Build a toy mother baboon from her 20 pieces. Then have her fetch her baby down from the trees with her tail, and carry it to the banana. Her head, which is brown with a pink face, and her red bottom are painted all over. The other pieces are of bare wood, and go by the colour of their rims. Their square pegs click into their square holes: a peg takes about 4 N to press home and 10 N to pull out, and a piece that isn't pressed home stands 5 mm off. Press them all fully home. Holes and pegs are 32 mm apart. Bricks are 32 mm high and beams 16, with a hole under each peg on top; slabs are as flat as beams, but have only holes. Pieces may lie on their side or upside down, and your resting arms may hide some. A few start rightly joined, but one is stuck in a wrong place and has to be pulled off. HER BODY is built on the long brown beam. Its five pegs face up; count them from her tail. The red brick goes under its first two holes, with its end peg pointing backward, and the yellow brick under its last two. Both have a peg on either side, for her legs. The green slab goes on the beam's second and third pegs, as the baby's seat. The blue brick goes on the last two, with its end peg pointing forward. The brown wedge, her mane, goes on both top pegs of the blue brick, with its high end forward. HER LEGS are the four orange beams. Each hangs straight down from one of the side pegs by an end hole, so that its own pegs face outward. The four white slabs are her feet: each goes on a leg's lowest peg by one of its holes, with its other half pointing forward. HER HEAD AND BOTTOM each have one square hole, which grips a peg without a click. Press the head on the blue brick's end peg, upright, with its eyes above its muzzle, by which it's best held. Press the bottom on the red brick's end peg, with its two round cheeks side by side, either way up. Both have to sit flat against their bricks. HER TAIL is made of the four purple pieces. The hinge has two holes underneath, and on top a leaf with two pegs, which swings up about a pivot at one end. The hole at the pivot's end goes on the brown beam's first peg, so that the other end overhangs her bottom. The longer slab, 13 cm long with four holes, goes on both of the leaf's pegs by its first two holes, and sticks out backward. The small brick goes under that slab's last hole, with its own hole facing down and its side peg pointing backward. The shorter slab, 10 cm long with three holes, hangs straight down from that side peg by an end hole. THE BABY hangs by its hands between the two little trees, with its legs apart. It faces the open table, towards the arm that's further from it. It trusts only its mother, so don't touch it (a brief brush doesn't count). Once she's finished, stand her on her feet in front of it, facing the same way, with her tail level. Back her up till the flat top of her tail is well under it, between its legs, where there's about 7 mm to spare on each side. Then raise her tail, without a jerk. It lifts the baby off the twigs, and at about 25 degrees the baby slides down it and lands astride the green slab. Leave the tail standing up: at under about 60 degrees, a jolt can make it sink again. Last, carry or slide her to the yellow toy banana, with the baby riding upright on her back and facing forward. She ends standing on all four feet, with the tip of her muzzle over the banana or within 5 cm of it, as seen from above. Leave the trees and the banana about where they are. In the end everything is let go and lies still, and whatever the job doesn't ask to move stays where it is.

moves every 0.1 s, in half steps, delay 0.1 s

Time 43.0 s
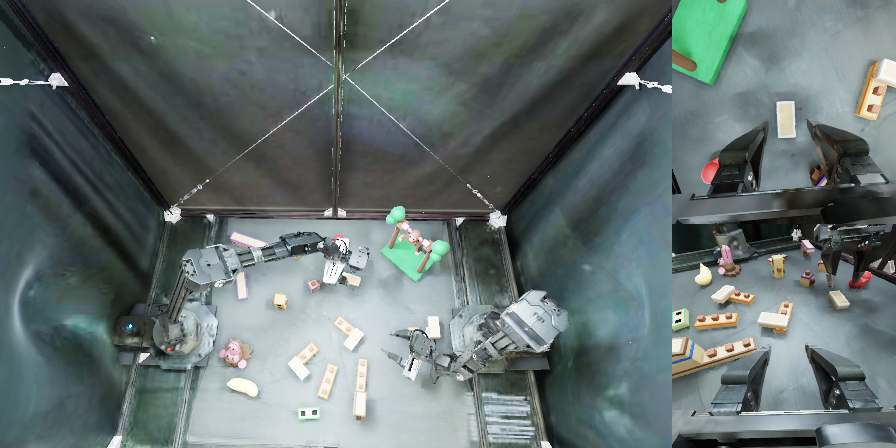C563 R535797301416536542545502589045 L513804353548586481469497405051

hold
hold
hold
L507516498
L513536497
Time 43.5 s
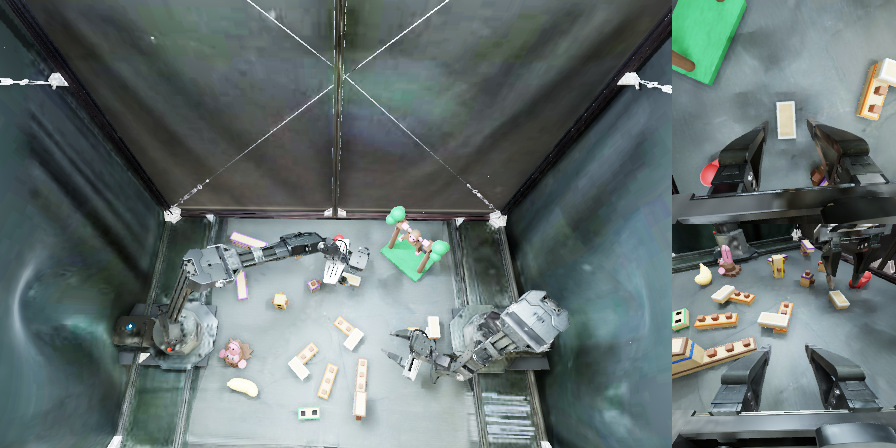C563 R535797301416536542545502589045 L514806354549585482468497405051

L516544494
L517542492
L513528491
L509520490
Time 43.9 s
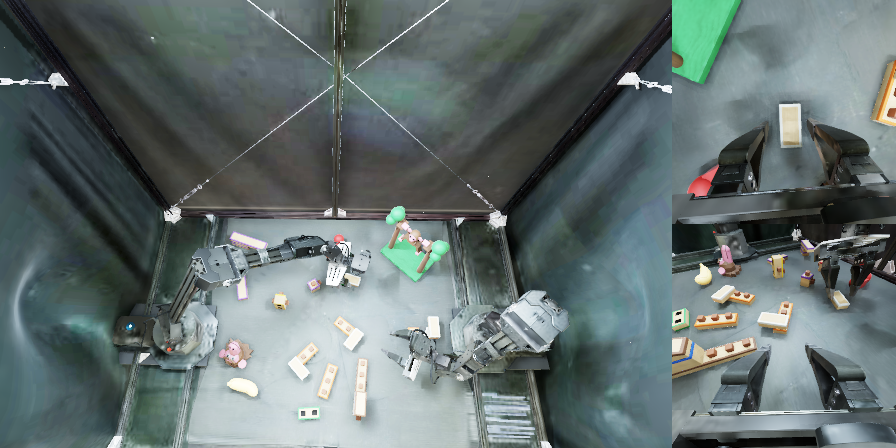C563 R535797301416536542545502589045 L516812354549585482469497405051

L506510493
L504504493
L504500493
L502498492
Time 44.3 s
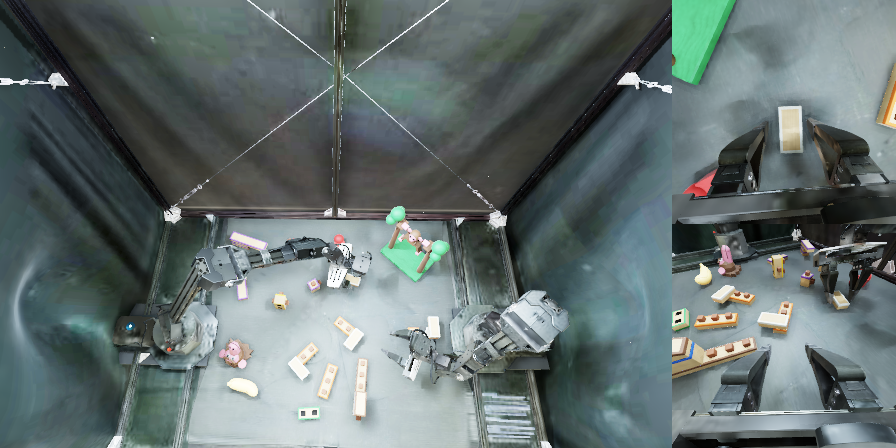C563 R535797301416536542545502589045 L516813354549585482469497405051

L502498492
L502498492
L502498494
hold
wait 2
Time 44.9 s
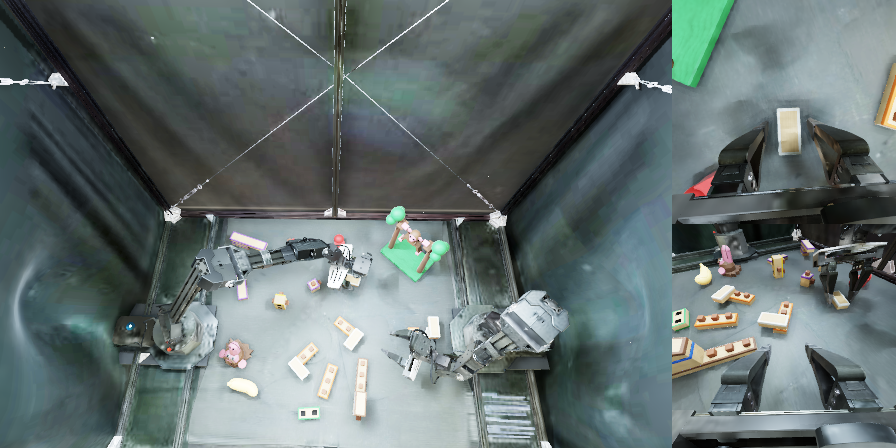C563 R535797301416536542545502589045 L516813353549585481468497405051

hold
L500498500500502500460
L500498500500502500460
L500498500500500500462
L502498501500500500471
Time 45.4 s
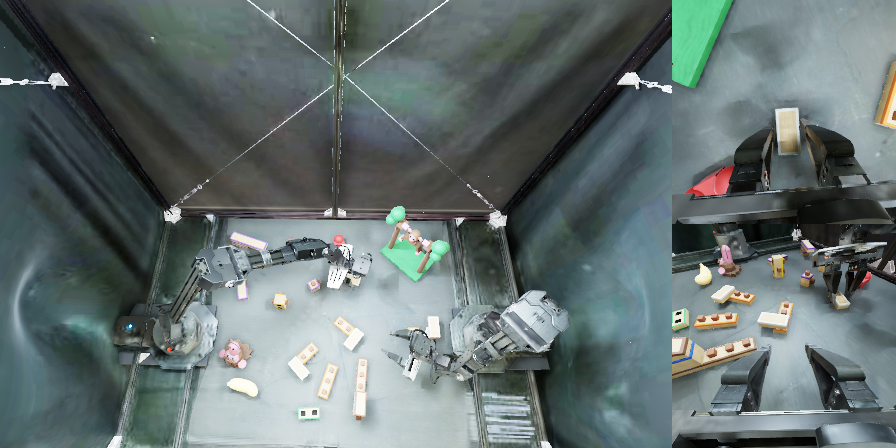C563 R535797301416536542545502589045 L516813353549585481468497405030

L502500501500500500471
L500500500500500500471
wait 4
L500496500
L500490500
L501474498
L503460495
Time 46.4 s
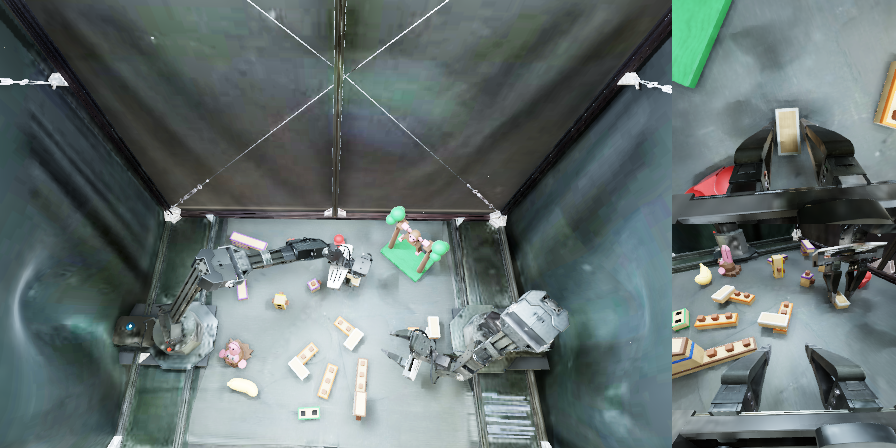C563 R535797301416536542545502589045 L516813352547586480468496405030

L508442471
L509430449502500499490
L511436412
L506452382503502503490
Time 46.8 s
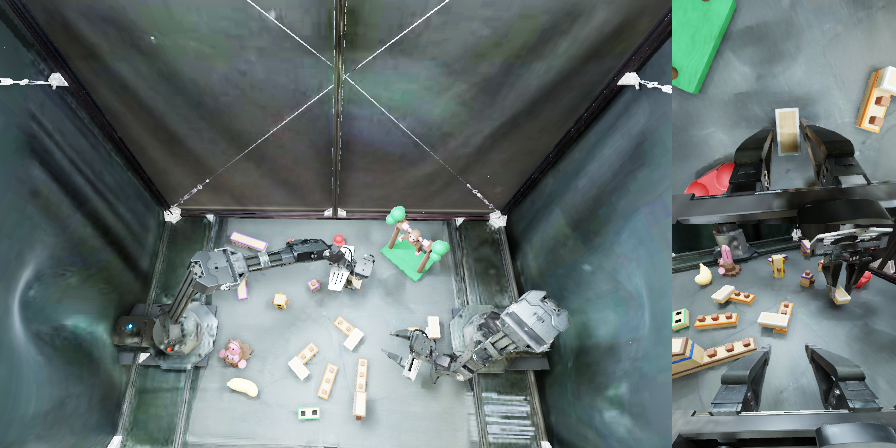C563 R535797301416536542545502589045 L518805345547586481469497405030

L497466361
L491472351
L481476352
L474478355502502499490
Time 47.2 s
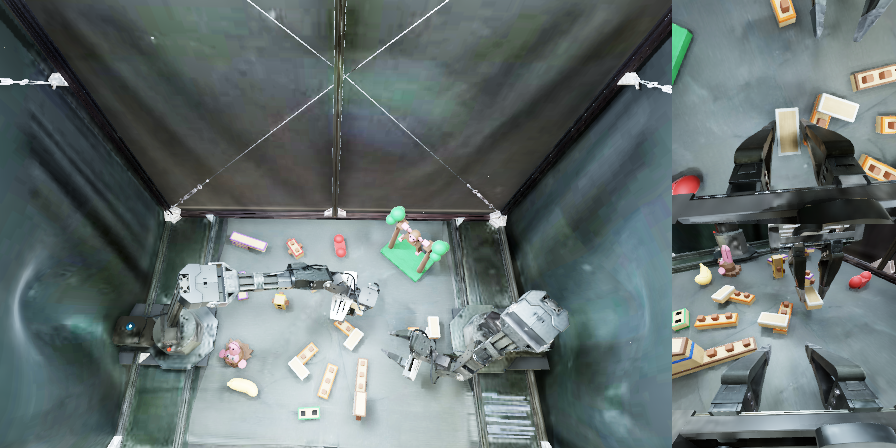C563 R535797301416536542545502589045 L517801319545587482468497405030

L464478359503504497490
L458478359503504497490
L455484371501504496490
L452492382499506496490
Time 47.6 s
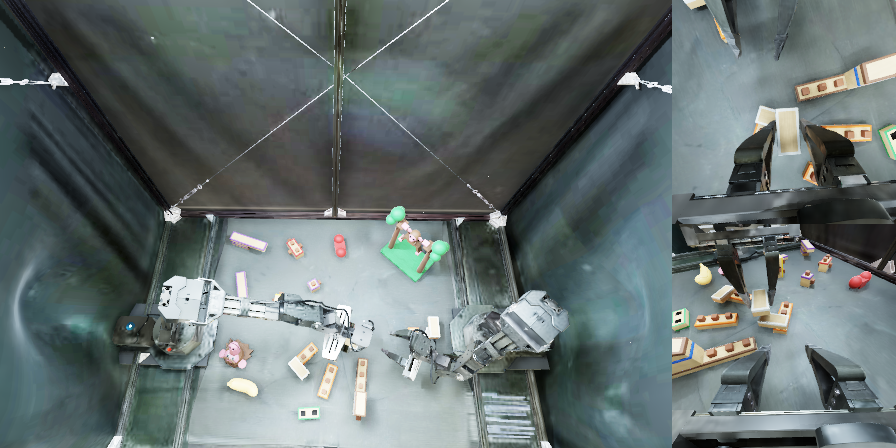C563 R535797301416536542545502589045 L511798293546587481467497406030

L457506410499506496490
L465520437
L479528470
L487532488
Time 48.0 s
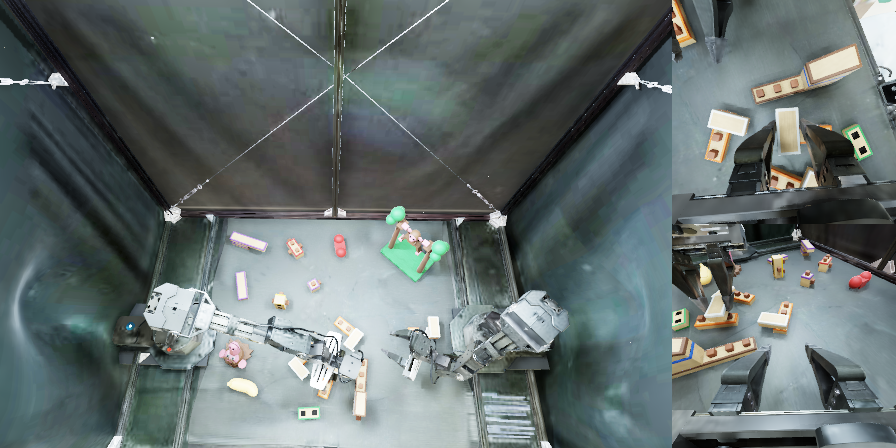C563 R535797301416536542545502589045 L505801279548585479464497407030

L491528502
L492528506
L491526504
L491524504
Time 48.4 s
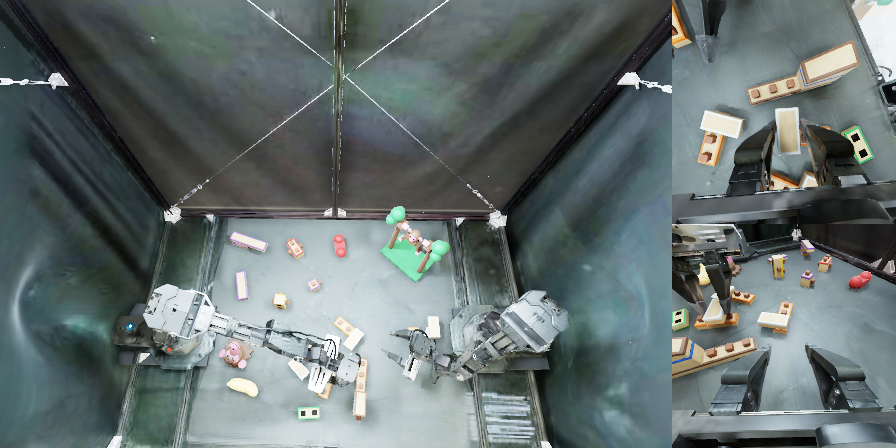C563 R535797301416536542545502589045 L506802279549584479464498407030

L491522504
L490522506
L491520504
L491520504
L493514504
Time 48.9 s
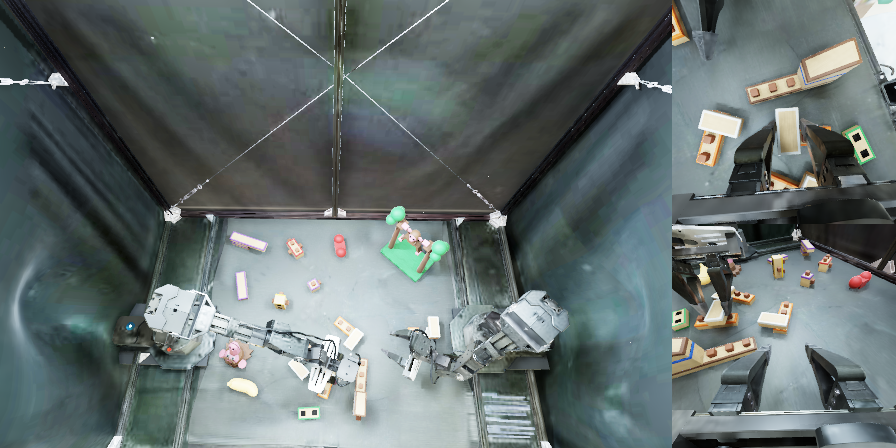C563 R535797301416536542545502589045 L505803279548585479464498407030

L495508503
L499504502
hold
hold
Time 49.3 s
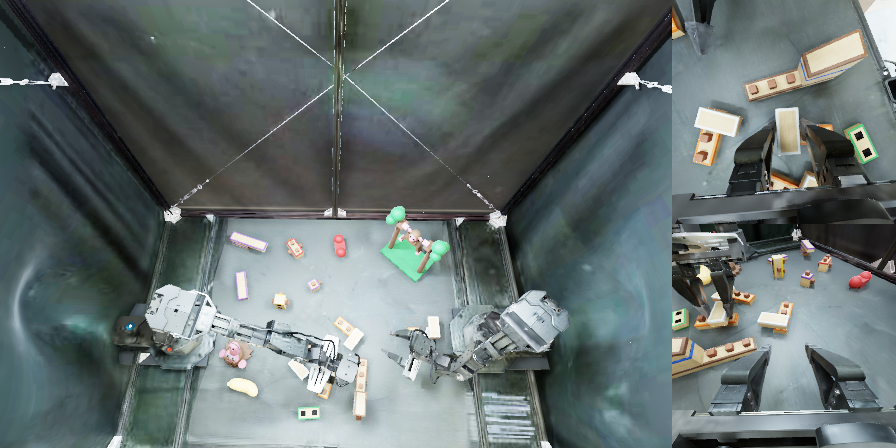C563 R535797301416536542545502589045 L504804279548586480464498407030

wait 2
L499504502
L501504504
L501506504
L501506504
L499506504
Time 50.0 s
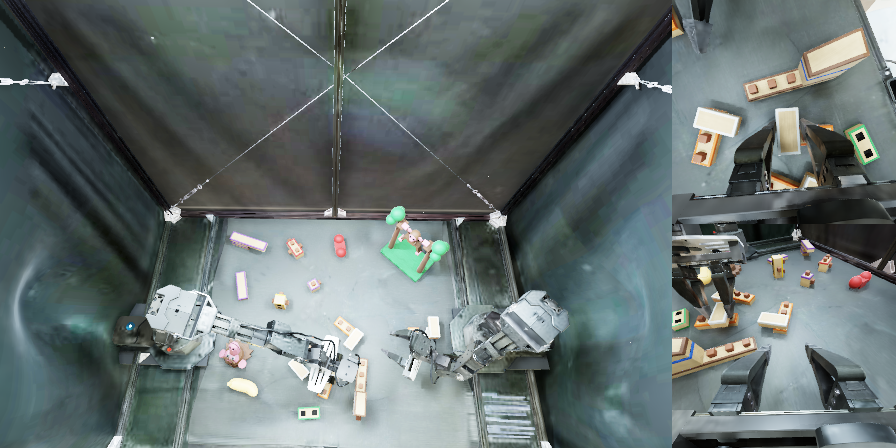C563 R535797301416536542545502589045 L505805279548586480465498406030

L501506504
L501506504
L501506504
L499506504
